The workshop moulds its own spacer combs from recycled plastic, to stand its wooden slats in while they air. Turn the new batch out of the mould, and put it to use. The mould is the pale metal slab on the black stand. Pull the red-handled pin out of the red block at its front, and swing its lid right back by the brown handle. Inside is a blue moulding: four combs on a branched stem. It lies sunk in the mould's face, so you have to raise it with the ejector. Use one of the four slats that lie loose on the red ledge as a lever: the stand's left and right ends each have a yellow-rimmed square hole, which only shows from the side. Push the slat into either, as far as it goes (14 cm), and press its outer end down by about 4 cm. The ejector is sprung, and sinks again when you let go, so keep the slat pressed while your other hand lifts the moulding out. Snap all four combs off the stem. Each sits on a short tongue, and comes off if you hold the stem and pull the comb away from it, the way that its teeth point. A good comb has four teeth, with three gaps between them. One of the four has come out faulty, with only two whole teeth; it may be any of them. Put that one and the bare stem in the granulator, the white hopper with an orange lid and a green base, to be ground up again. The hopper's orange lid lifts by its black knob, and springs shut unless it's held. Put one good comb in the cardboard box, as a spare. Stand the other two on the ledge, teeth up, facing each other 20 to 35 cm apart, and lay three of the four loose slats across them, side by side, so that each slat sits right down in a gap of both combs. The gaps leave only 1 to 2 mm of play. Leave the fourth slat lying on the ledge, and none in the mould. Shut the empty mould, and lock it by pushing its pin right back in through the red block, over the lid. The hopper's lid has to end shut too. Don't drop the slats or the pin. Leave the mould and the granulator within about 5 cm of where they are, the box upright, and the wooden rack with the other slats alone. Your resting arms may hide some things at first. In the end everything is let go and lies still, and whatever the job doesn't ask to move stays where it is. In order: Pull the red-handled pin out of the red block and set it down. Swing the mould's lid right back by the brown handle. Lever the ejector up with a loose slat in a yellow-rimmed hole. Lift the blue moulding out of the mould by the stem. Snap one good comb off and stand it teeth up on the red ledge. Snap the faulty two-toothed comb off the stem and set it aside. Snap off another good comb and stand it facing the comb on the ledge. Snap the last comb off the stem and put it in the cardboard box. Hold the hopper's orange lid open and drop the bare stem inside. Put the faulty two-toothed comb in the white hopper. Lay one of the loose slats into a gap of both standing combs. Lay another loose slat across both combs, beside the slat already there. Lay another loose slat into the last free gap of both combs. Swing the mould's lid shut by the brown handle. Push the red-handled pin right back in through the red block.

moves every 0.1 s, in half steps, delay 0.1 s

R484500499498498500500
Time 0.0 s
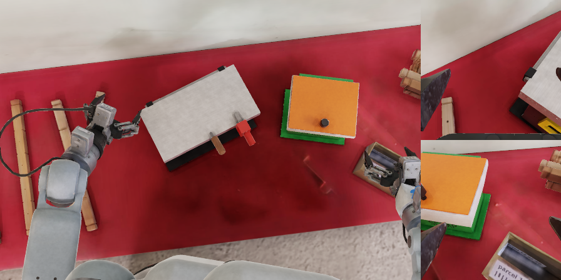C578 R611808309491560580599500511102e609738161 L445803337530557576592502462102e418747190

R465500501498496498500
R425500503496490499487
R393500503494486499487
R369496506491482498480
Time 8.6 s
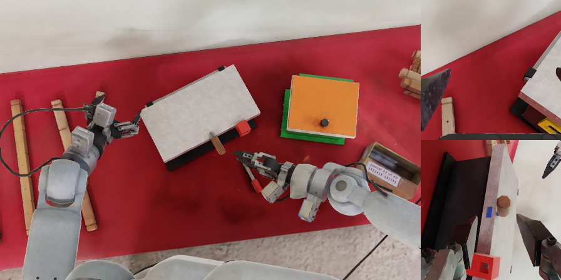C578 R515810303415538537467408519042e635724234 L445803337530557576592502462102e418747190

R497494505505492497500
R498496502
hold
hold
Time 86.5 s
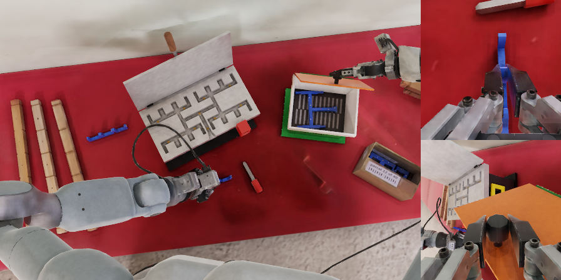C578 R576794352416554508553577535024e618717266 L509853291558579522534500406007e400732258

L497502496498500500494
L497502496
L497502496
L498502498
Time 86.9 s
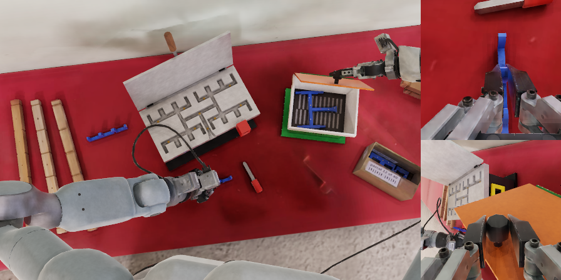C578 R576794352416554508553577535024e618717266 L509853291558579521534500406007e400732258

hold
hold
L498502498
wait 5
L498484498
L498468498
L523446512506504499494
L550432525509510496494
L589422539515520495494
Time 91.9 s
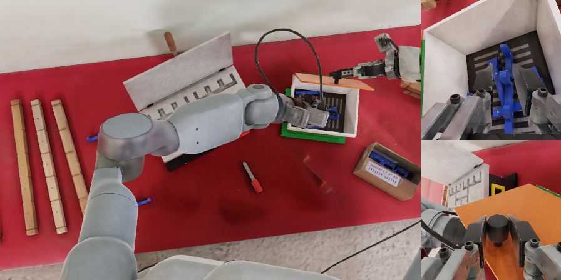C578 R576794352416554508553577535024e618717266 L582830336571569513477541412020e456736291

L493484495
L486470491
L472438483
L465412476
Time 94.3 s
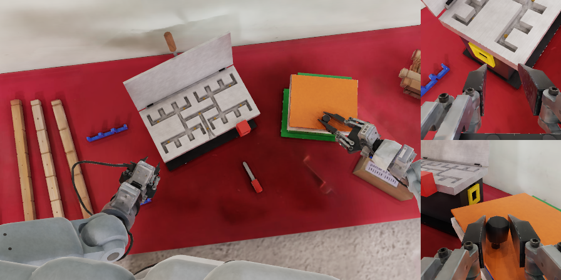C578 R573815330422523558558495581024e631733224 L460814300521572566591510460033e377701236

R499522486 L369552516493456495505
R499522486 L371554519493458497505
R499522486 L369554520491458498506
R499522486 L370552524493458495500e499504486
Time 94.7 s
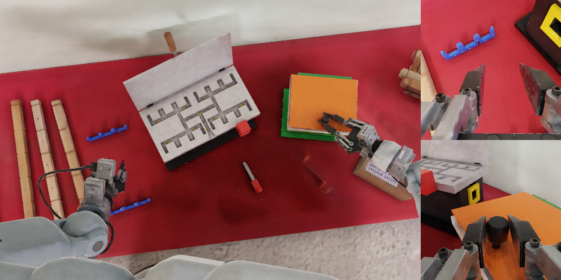C578 R573815330422523558558494581024e629736222 L434825302503577564600504492037e376699235

R499522486e490516482 L370552526493460497500e501510484
R500520488e488518480 L372552523493460497500
R500514490 L394542523495466497500
R500512490 L412534519498472498500
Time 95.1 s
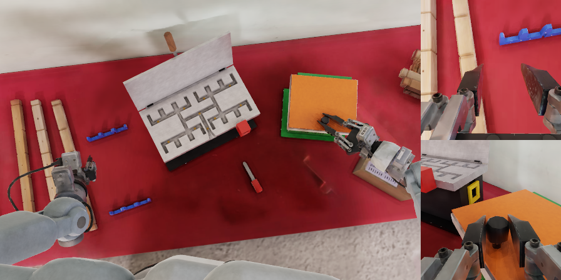C578 R573816330422523558559494581024e628738220 L407837305486581557597501523039e376700233

R500512490 L444522515498482498500
R500512490 L464512513500488500500
R500512490e493510487 L484504511
R500512490e493510487 L495500507
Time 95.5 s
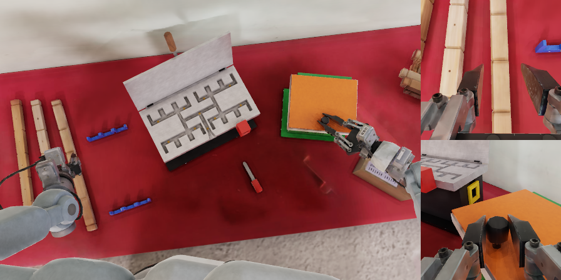C578 R573817330422523558559494581024e628738220 L398841307481582554595501533039e377702233

R500510490 L499498506
R498510490 L501498506
R498510490 L501498506
R500510490 L501498506
R500510490 L501498506
R498510490 L501498506
R498510490 L501498506
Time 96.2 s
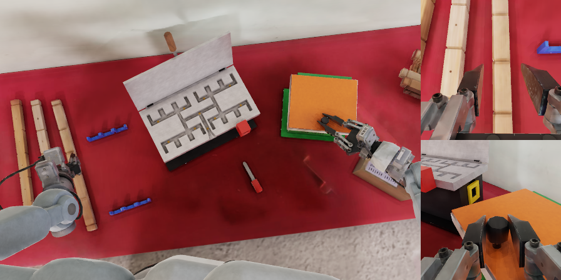C578 R573817330422523558559494581024e627739219 L398841307481582554594500533039e377703233

R500510490 L501498504
R500510490
R498510490
R498510490
R500510490500500498517 L499518504
R500510490500500498517 L499538506
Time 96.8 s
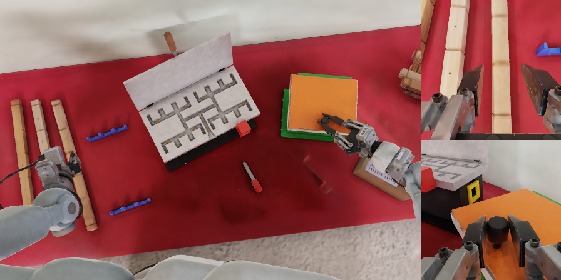C578 R573817330422523558559494581024e627739219 L398841308481581555594500533039e377704233

R498508490498500498514 L497560505
R501506496 L493570505
R501508496e490512490 L491558504
R503510495e488514490 L490542502
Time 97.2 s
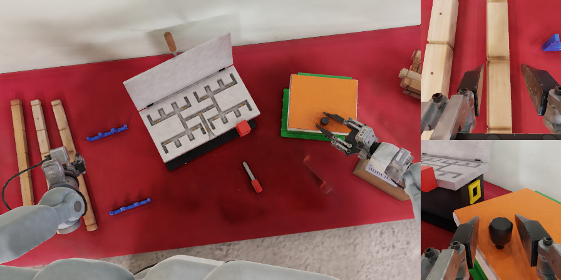C578 R572817329422524558559494581039e627739218 L399852309481581555594499533039e380714231

R504506497 L494522501498500500461
R505508497 L497510496498500500461
R503508495 L498502498498500500472
R503508495 L500502498500500500477
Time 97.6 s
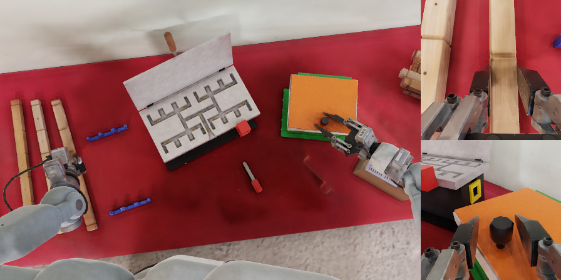C578 R572817329422524558559494581039e626741217 L398856310481582554594500533024e382717231

R503508495 L500502498500500500477
R503508495 L499502496500500500477
R503506495 L499502496
R504506497 L499502496
R502504498 L501502496
L501502496
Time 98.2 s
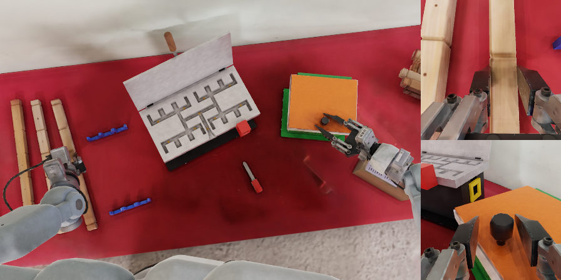C578 R572818328423524558559495581039e626741217 L398856310481582555594500533024e382717231

L499502496
L499502496
L499502496
L499502496
L499502496
L499502496
L499502496
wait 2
L502486498
L500470498
L505450505
L512438510
L542452508
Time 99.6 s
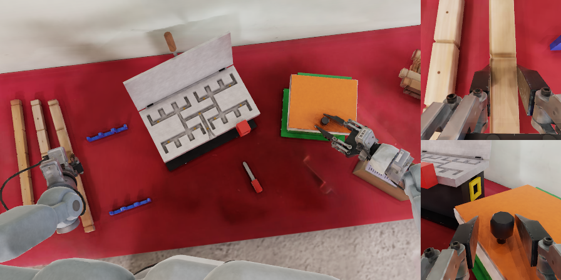C578 R572818328423525558559495581039e626741217 L397850309480582554594501533024e380713231

L568470505
L607488503
L627496505
L638500505
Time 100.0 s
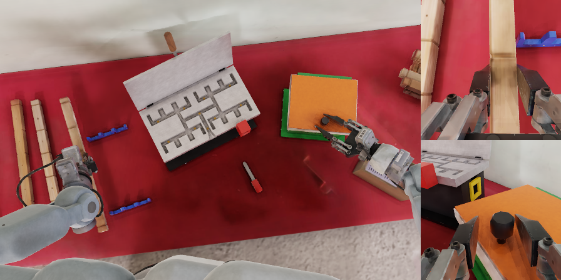C578 R572818328423525558559495581039e626741217 L411845309479582554594502534024e381714231

L629498505e542578484
L607496507e540568484
L587496505
L553496508
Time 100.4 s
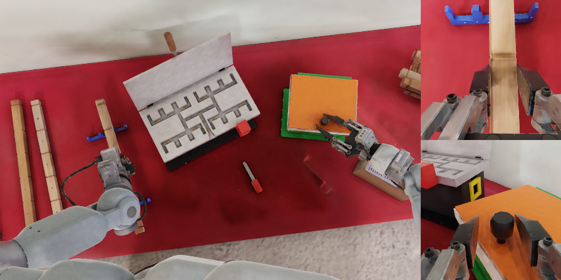C578 R572818328423525558559495581039e626741217 L434846308480582554594501533024e388728229

L539494511
L516494509
L508496509
L502496508
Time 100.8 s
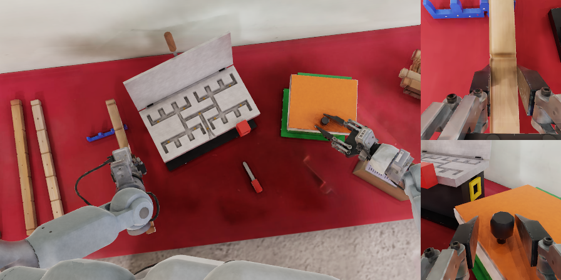C578 R572818328423525558559495581039e626741217 L441846308481582554594500533024e391732229

L502494508
L502494508
L502494508
L502494508
L502496508
L501496506
L501498504
L501498504
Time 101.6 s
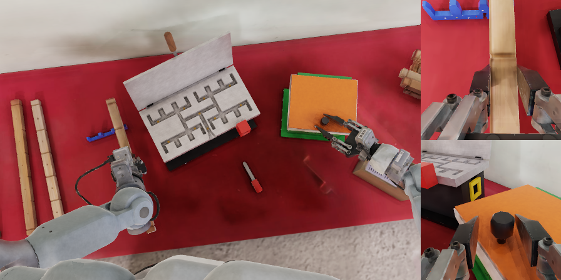C578 R572818328423525558559495581039e626741217 L441846309481582554594500533024e392732229

L501498504
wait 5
L500508500
L500518500
L498528498
L498532498
L498530498
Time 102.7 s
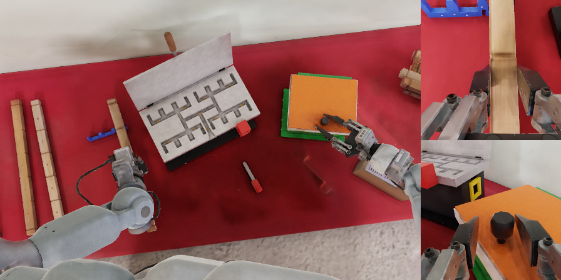C578 R572818328423525558559495581039e626741217 L441850309481582554594500533024e393734229

L498526498
L498514498
L498506498
hold
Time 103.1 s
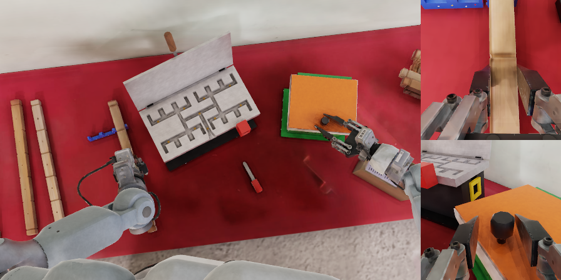C578 R572818328423525558559495581039e626741217 L441853309481582554594500533024e395736229

hold
L500502498500498500514
L500502498500498500509
L500502498500500500507
hold
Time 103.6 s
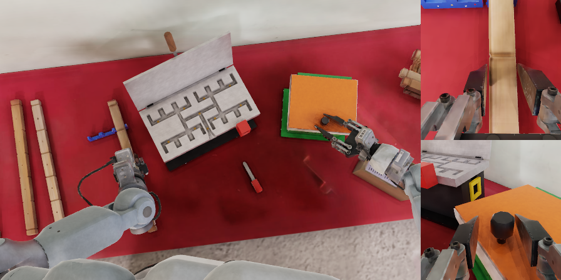C578 R572818328423525558559495581039e626741217 L441853309481582554594500534032e395736229

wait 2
L500486498
L498470498
L491456498
L485448497
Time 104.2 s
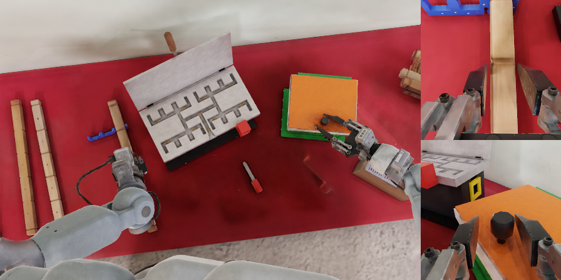C578 R572818328423525558559495581039e626741217 L440849309480581555594500534032e393734229

L456462496
L432480495500502498500
L392490491498504500500
L374494490
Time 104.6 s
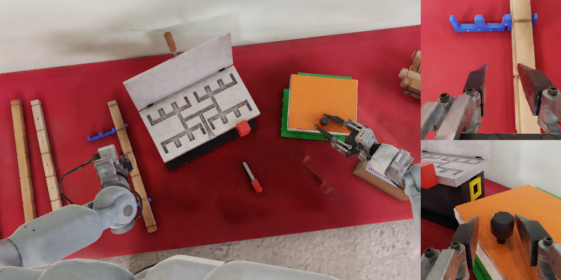C578 R572818328423525558559495581039e626741217 L427842309483582555595498532032e384721229

L362496491499504504507e462420491
L363496488499504504507e470426492
L363498486498502502507
L367496489
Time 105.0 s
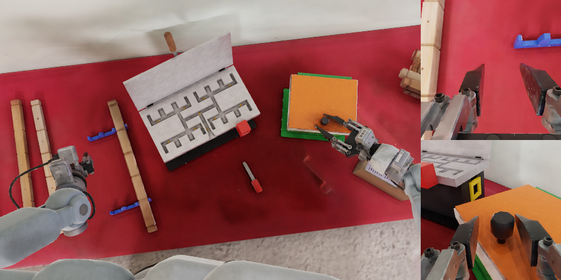C578 R572818328423525558559495581039e626741217 L404841308484582555596499529037e378707229

L388496490499502504500
L409498492
L440500494
L458500494500502500500
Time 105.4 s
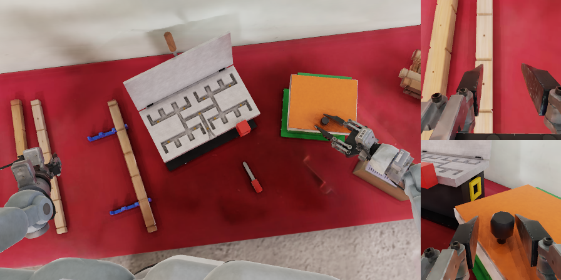C578 R572818328423525558559495581039e626741217 L383840307484582555596500528040e375697231

L481500498
L487500496
hold
hold
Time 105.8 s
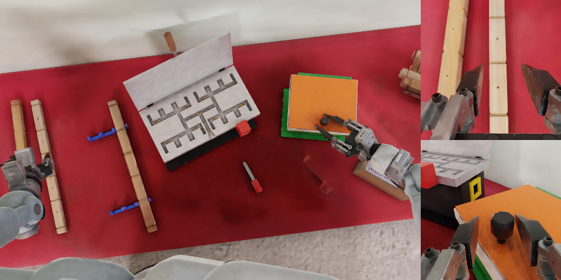C578 R572818328423525558559495581039e626741217 L381840307485582556596499527040e375697231

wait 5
L498520502
L499538504
L497558507
L492568512
L492556510
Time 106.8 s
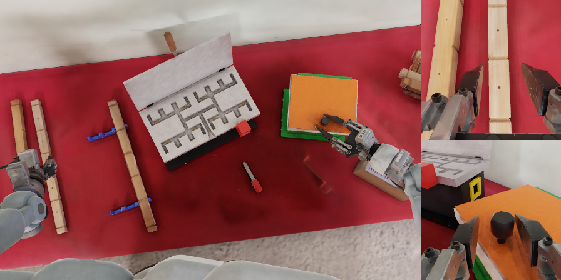C578 R572818328423525558559495581039e626741217 L381851307486582555596499526040e378706228

L491538508
L493518507500500502460
L498508502498500502460
L500502502500500502472
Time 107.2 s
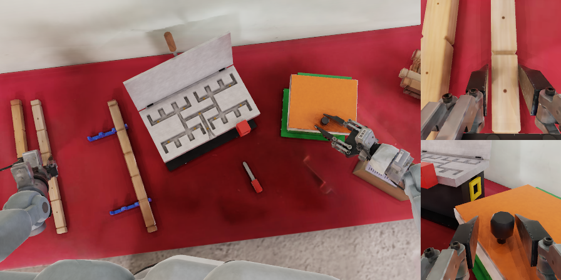C578 R572818328423525558559495581039e626741217 L379856308485582555596500527026e380713227

L502500502500500500478
L502500502500500500477
L502502502500500500477
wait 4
L502482500
L502464500
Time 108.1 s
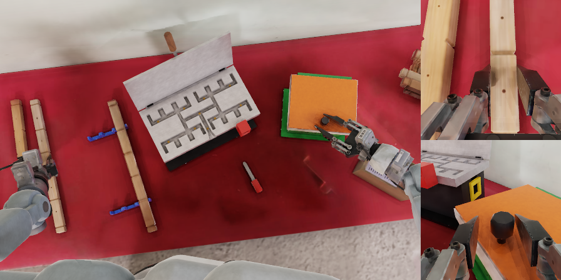C578 R572818328423525558559495581039e626741217 L380855308484582555596500527024e379711228

L506446501
L518440500
L558460497500498498490
L591480494
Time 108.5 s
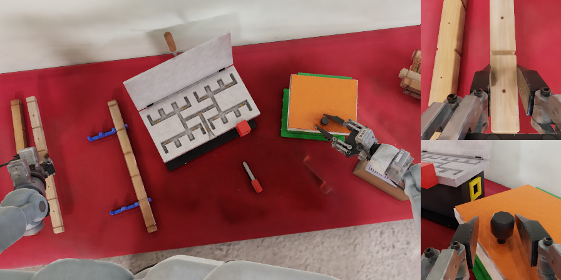C578 R572818328423525558559495581039e626741217 L382845308482582555596502528024e377705229

L629494493501498496490
L644498496502496498490
L654500496501496496490e531578469
L650500497501496496490e539586468
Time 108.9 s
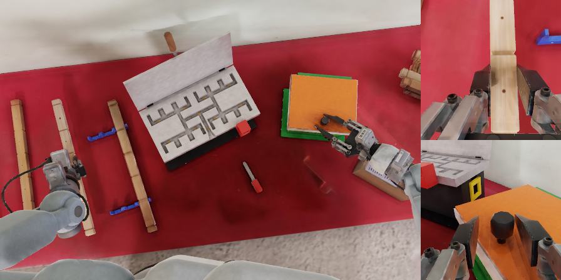C578 R572818328423525558559495581039e626741217 L405845306481582554595502530024e380711227

L622498498502494498490
L604498500
L568496503
L545498501
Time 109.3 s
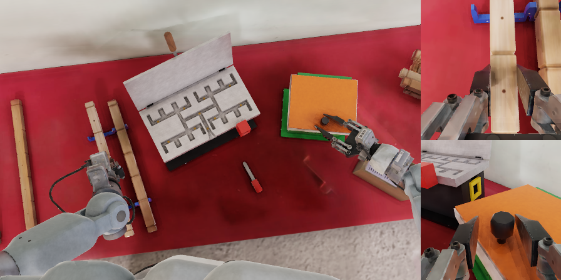C578 R572818328423525558559495581039e626741217 L428846305480582554594501533024e387725223

L517498503
L509498502
hold
hold
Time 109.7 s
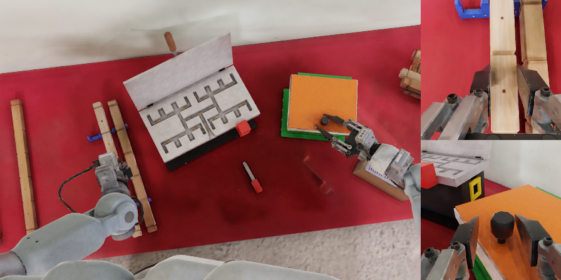C578 R572818328423525558559495581039e626741217 L432846305480582554594501533024e389729222

hold
L500506502502498500490
L502516502
L502528500
L500532500
L496528501
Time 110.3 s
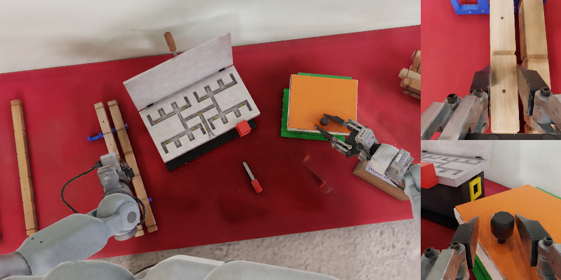C578 R572818328423525558559495581039e626741217 L432849305480582554594500534024e390731222

L498524498
L498514500
L500506500
hold
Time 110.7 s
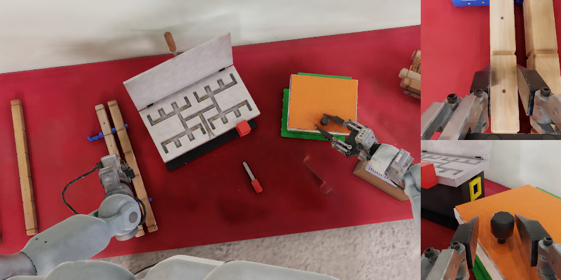C578 R572818328423525558559495581039e626741217 L432853305480582554594501534024e392733222

hold
L500502500500500500514
L500502500500500500509
L500500498500500500507
L500500498
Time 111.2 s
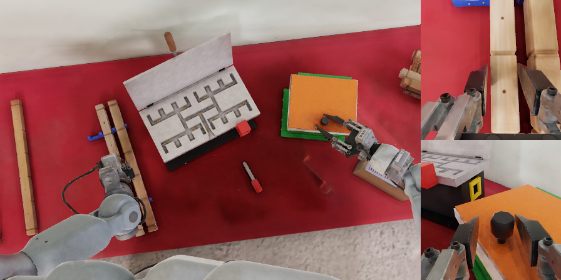C578 R572818328423525558559495581039e626741217 L432853305480582554594501534031e392732222

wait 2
L500482498
L500464498
L489452498
L479448498
